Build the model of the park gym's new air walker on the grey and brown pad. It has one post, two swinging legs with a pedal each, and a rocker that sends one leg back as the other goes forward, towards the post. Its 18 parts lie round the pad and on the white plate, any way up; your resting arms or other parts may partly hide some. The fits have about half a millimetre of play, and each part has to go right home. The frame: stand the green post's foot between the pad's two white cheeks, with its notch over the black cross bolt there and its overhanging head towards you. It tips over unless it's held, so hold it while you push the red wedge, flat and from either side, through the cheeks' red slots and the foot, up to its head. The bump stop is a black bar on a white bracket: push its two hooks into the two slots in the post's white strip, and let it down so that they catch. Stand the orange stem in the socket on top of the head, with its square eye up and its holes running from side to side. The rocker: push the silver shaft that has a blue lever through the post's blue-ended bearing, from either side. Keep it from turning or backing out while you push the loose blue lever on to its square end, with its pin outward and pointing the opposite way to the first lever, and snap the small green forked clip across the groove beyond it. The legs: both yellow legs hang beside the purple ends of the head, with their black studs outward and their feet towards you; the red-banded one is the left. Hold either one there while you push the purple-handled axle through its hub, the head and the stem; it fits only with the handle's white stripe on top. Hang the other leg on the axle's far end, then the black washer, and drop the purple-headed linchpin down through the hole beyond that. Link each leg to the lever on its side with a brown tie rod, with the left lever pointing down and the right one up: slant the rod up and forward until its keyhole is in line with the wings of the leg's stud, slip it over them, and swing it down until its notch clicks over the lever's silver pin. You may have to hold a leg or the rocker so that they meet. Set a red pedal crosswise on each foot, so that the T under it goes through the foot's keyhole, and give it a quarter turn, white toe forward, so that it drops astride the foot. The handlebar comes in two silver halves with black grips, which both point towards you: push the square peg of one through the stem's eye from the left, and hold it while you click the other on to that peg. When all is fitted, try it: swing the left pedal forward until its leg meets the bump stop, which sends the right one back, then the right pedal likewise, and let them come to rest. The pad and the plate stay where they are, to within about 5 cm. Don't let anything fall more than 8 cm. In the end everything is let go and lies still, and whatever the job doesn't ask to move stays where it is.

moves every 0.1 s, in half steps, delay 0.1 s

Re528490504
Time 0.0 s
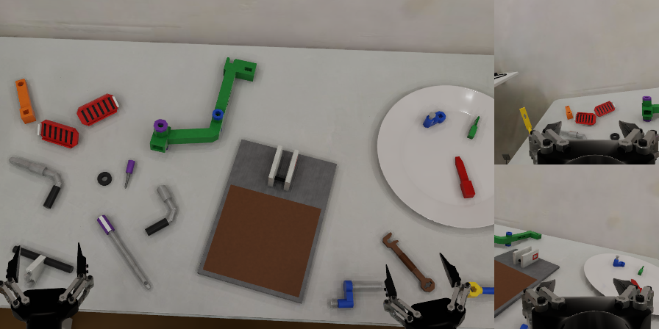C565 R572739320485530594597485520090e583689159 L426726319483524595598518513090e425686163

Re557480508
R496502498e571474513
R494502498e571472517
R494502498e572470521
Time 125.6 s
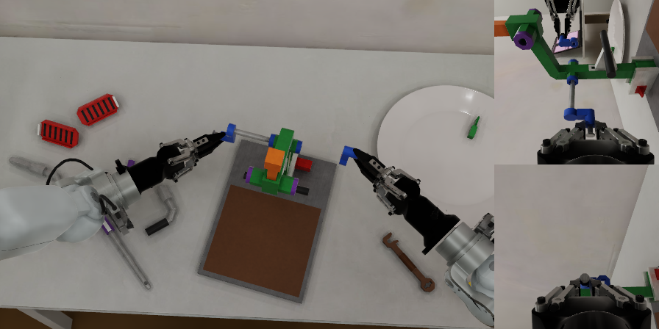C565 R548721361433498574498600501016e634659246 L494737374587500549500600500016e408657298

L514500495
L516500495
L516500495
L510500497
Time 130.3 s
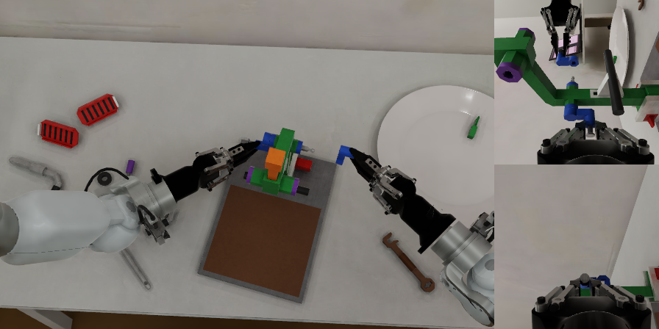C565 R545722361433498574499600501016e633660246 L509737370587500549500600500016e414658301

R482498505
R484498507
R482496507e494518496
R482496507e494518496
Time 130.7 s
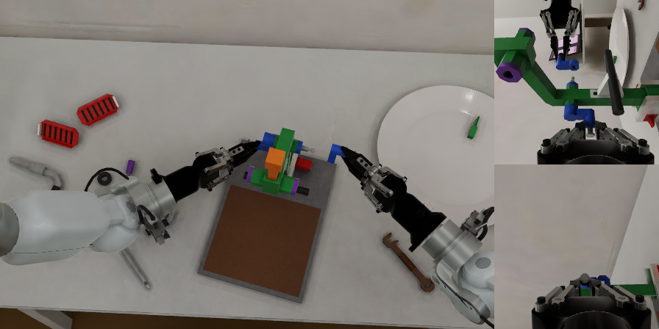C565 R542722362433498574499600501016e632661248 L509737370587500549500600500016e414658301

R484500503
R488502501
R494500500
hold
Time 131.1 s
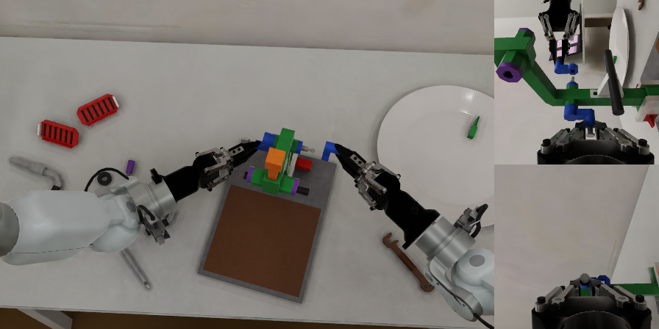C565 R540721363433498574498600501016e632663247 L509737370587500549500600500016e414658301

hold
R492500503502498500490
R486502505502496498490
R484500507
R487498509
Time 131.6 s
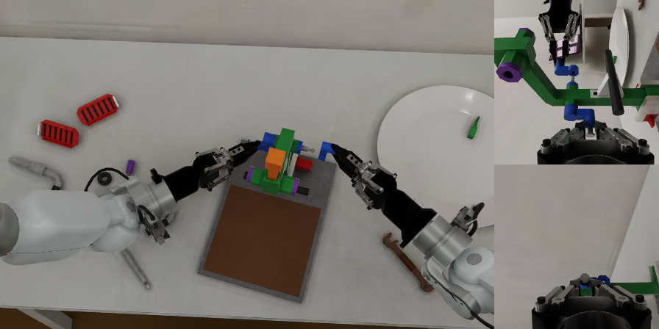C565 R538722363432498573499600502016e631664248 L509737370587500549500600500016e414658301

R486498507
R486498507
R486498505e494514498
R484498505e494516496
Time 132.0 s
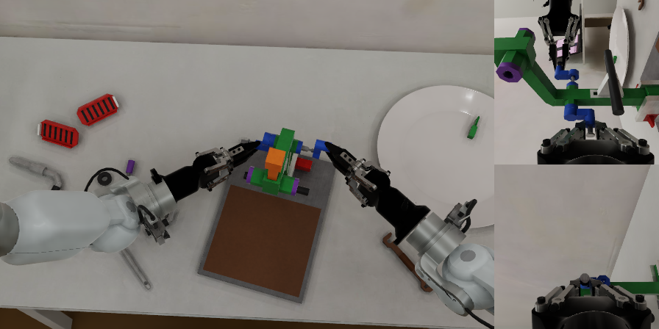C565 R536722364431498573499600502016e630665249 L509737370587500549500600500016e414658301

R482498505
R478498505
R480498503 L504500498
R482500501 L504500498
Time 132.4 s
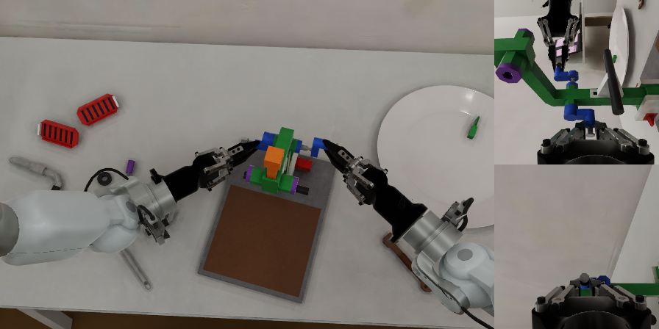C565 R535722365432498573500600502016e630667249 L509737370587500550500600500016e414658301

R482500499 L504500498
R486500499
hold
hold
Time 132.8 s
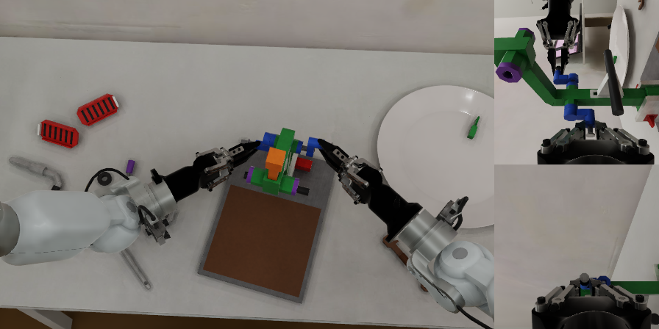C565 R533722365432498573499600502016e629667249 L509737370587500549500600500016e414658301

R494500500
R490500503
R488500503502500502490
R488500503
R490500503502502502490
R492500503
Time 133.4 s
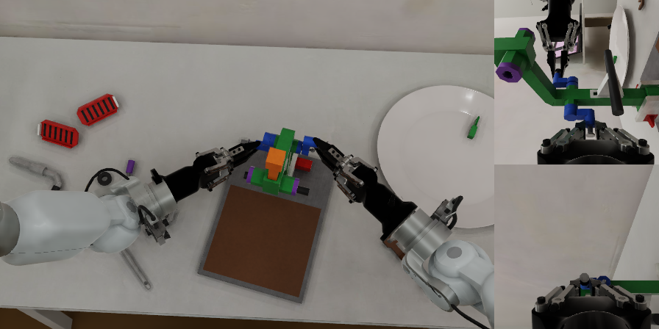C565 R531722366432497573499600503016e628668250 L509737370587500549500600500016e414658301

R494500500
R494500500e497512492
R494500500e497512492
R496500500
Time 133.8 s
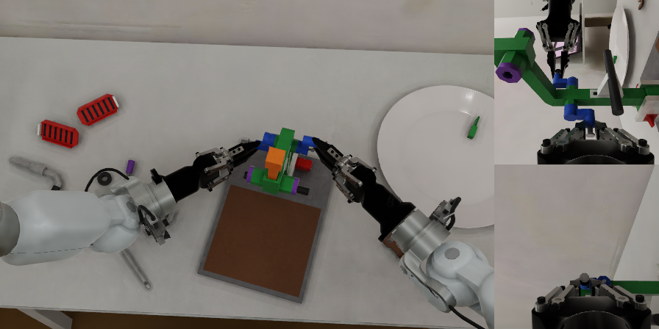C565 R531722366432496573498600504016e628669250 L509737370587500549500600500016e414658301

R494500500
R494500500
R494500500
R494500500
R494500500
R494500500
R494500500
R494500500
R494500500
R496500500
R498500500
R498500500500500500523
R498500500500500500523
R498500500500500500520
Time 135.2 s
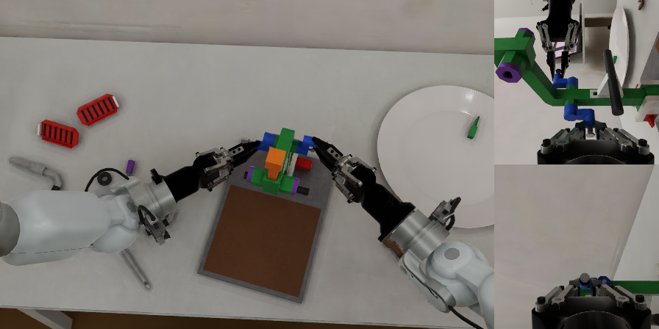C565 R531721366432496574498600504024e628670249 L509737370587500549500600500016e414658301

R498502498500498500506
R498504498
hold
hold
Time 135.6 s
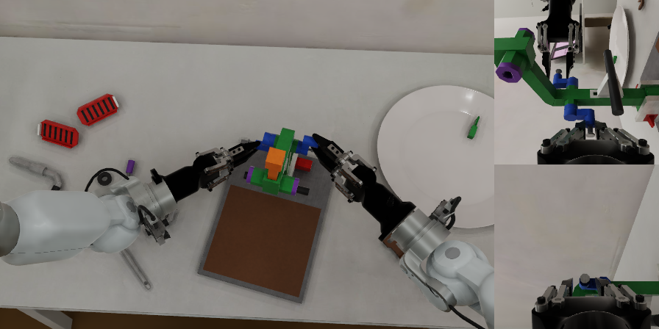C565 R531722366432496573498600504037e628670249 L509737370587500549500600500016e414658301

hold
R515500491
R531500484
R555504480500502498500
R571508479500504494500
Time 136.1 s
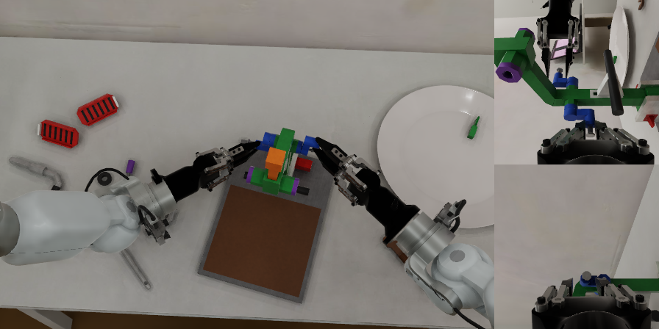C565 R533721364431496572498600504037e629668248 L509737370587500549500600500016e414658301

R576520497495504480500
R575530517490504471500
R576524531490506465500
R574522531490506465500
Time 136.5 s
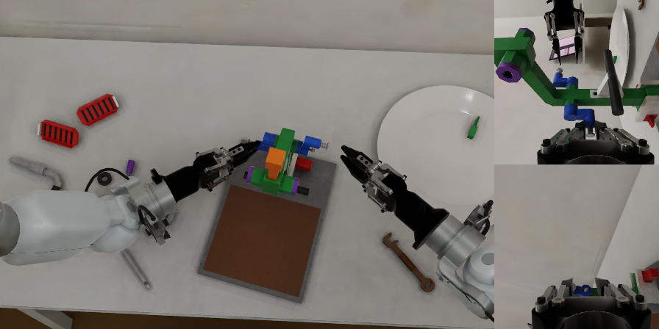C565 R545727363433510573513599498037e633663244 L509737370587500549500600500016e414658301

R549506521495504478500e511482485
R551508521495504478500e509486487
R562524522492506470500
R551510521495506478500
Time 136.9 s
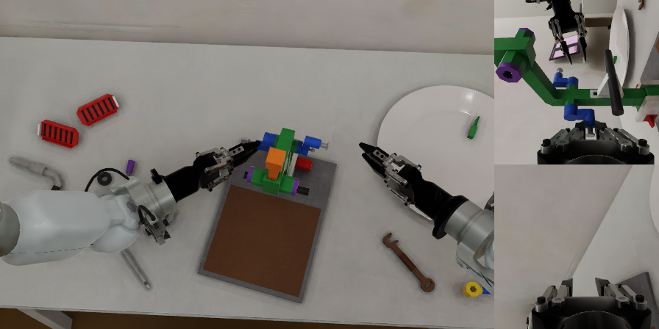C565 R555733367438528573532594491037e635658242 L509737370587500549500600500016e414658301

R550504523495506478500
R560518524492506468500
R547506519497504478500
R547506519495504480500
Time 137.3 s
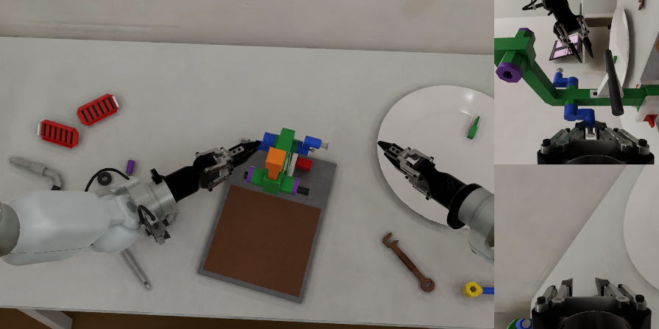C565 R564737371447543573548586485037e636655242 L509737370587500549500600500016e414658301

R561522520490506471500
R574520529490506465494
R572520529490506463494
R570518529490508465495
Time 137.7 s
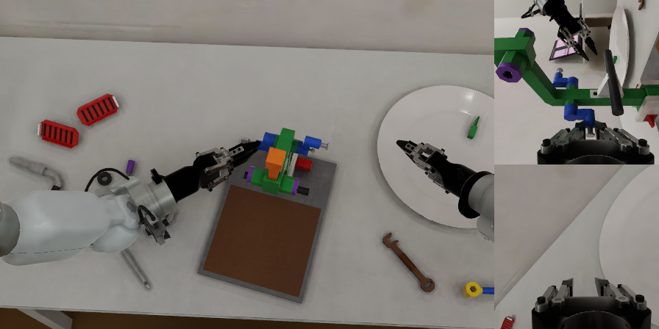C565 R576743374460559570565572477034e636653245 L509737370587500549500600500016e414658301

R566518528490506465500
R566520526490506465500
R566518526490508465500
R564518524490506465500
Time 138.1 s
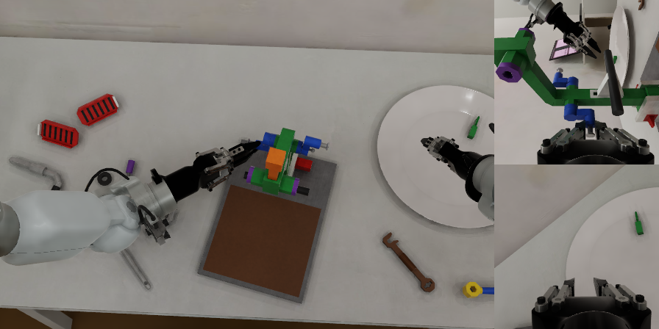C565 R589749378480573566580551468031e634653250 L509737370587500549500600500016e414658301

R562518524490506465500
R560518522490508467500
R549516519490506471500
R535510516493504478500
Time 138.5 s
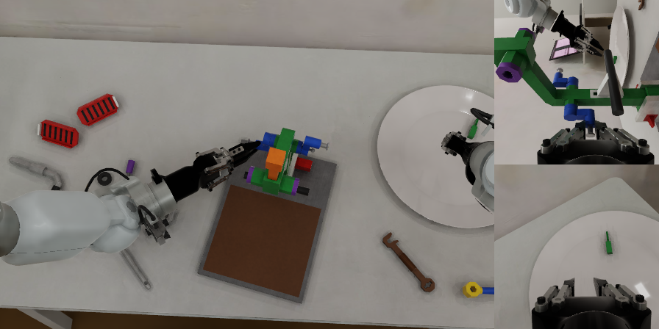C565 R602754381503580560588526461031e630654258 L509737370587500549500600500016e414658301

R531506514495504482500
R531506510495504484500
R527506508497504486500
R522504507497504490500
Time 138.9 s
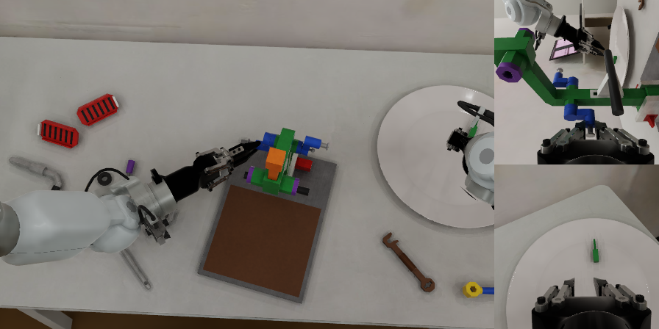C565 R607756383514582556590513458031e627655263 L509737370587500549500600500016e414658301

R520504505497502492500
R516500505500502494500
R516500503498502494500
R518502505497504492500
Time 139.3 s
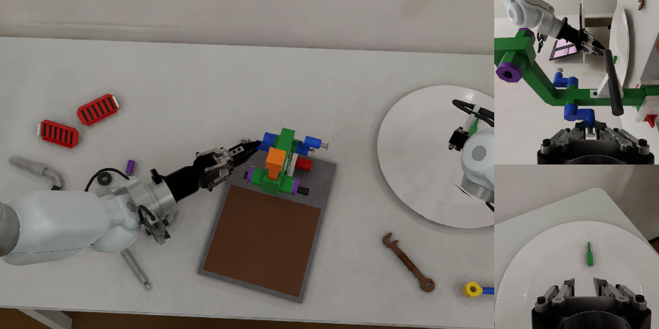C565 R610757384519582554590507457031e625655266 L509737370587500549500600500016e414658301

R522502507497504490500
R516502505500502494500
R510498503
R508498501
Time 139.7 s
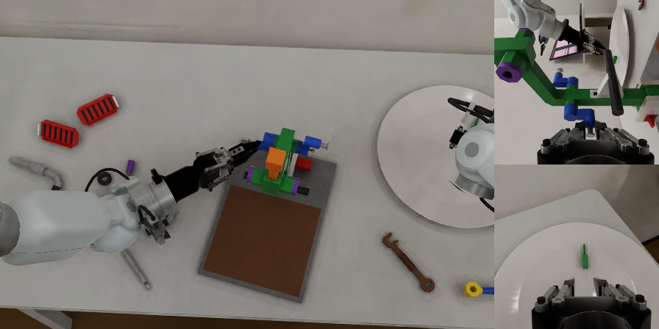C565 R612758384524582553590502456031e623656268 L509737370587500549500600500016e414658301

R508498501
R508498501
R508498501
R506498500
R504498500
hold
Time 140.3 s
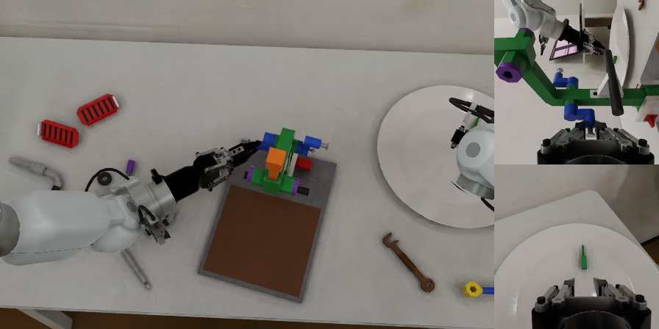C565 R613758384524581553590502456031e624656268 L509737370587500549500600500016e414658301

hold
hold
R507508512500500498500
R512518523498498498500
R514530531498496496495
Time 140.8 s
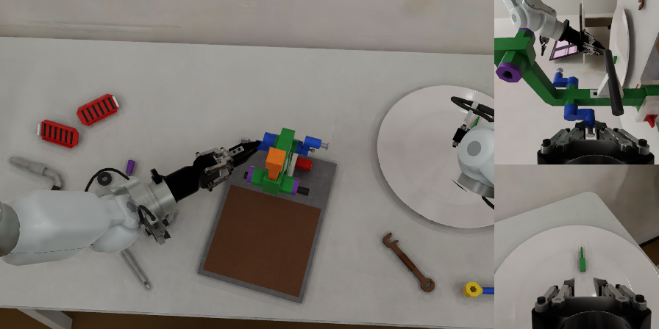C565 R614758386524581553590502456031e623656268 L509737370587500549500600500016e414658301

R514532533498496496495
R512530527
R509528519
R507526514
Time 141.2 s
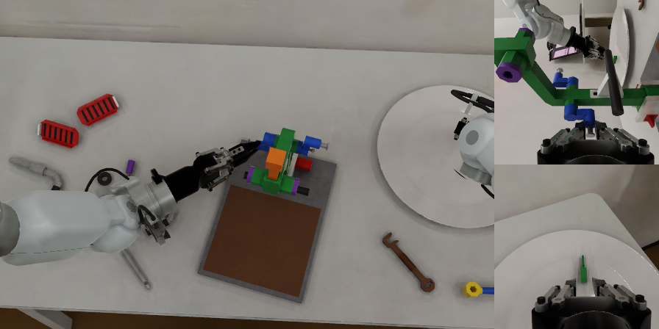C565 R617763392524581553591500458027e618659273 L509737370587500549500600500016e414658301

R503524508
R502520506
R502518506
R502518506
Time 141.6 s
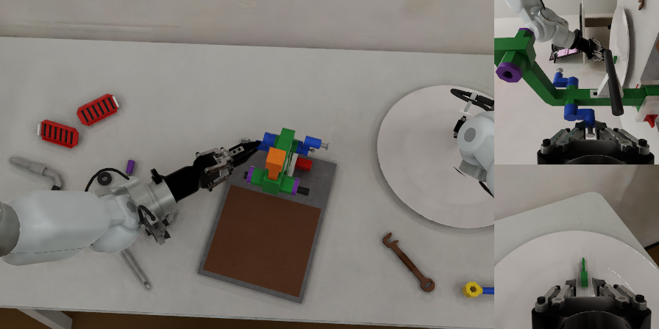C565 R618766395525581553591500458027e615660276 L509737370587500549500600500016e414658301

R500518504
R500516504
R500512500
R500506498
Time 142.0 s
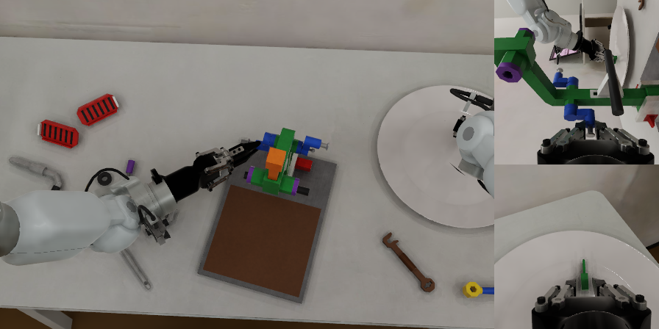C565 R619768396525581553591500458027e613661277 L509737370587500549500600500016e414658301

R498506498
R498506498
R498504496
R498504496
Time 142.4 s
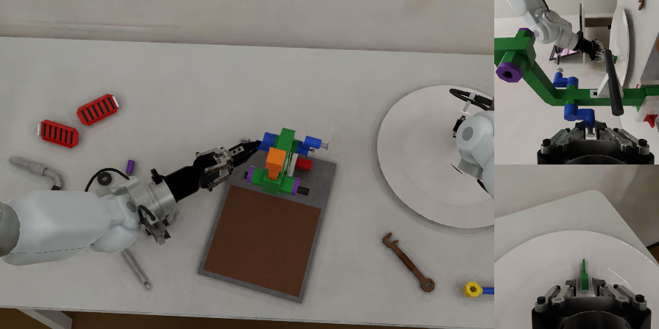C565 R619769396525581553591500458027e612662277 L509737370587500549500600500016e414658301

hold
hold
hold
hold
R502500500500500498473
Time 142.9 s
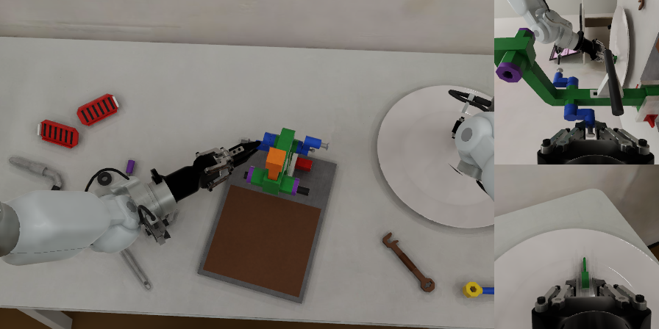C565 R619769396525582553591500458027e612662277 L509737370587500549500600500016e414658301

R502500500500500498473
R498500502500500500483
R498498502500500500490
R498498502500500500490
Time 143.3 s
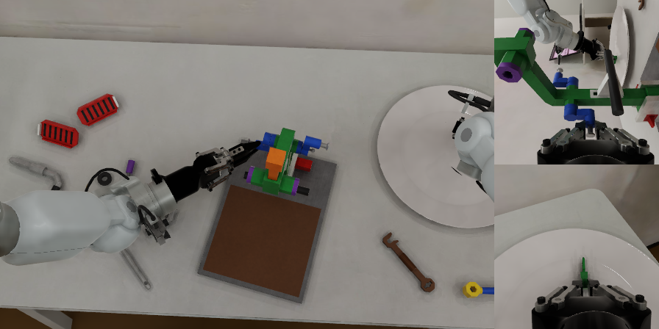C565 R619769395525581552591499458010e613662277 L509737370587500549500600500016e414658301

R498498500500500500490
R498488500
R500476502
R504456502
R504444502
R504450504
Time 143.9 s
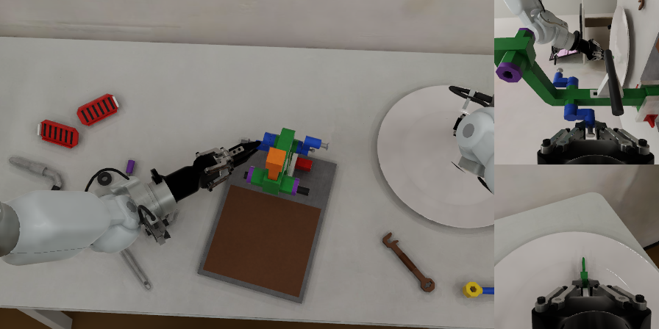C565 R618765395525582552591499458010e614660277 L509737370587500549500600500016e414658301

R504460504
R504478502
R502488502
R502496500
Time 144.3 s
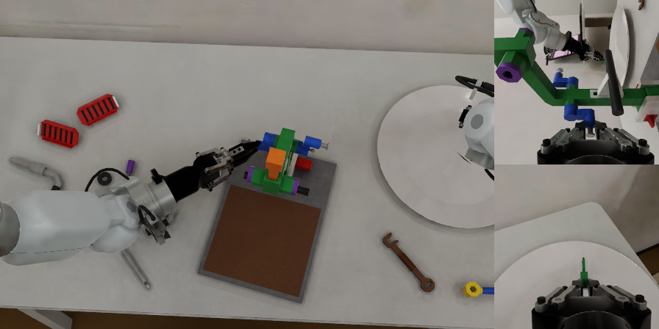C565 R619759396525581552591499458010e617657275 L509737370587500549500600500016e414658301

hold
R502496502
R502496502
hold
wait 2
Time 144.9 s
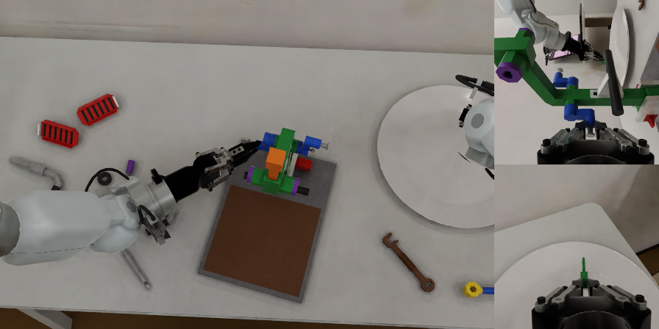C565 R619758396525581552591499458010e617657275 L509737370587500549500600500016e414658301

hold
R479498491504496502490
R459496483508492503490
R440498472508490503490
R436498468510490501490
R432498468510488501490
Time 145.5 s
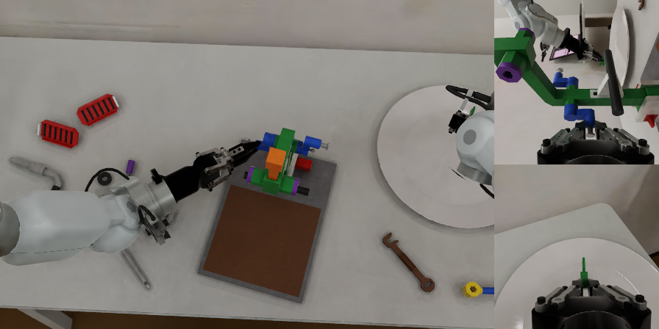C565 R610756393521578558592503462010e620656271 L509737370587500549500600500016e414658301

R432500464510488501490
R434496464512488501490
R429496463512488501490
R456502473506492500490
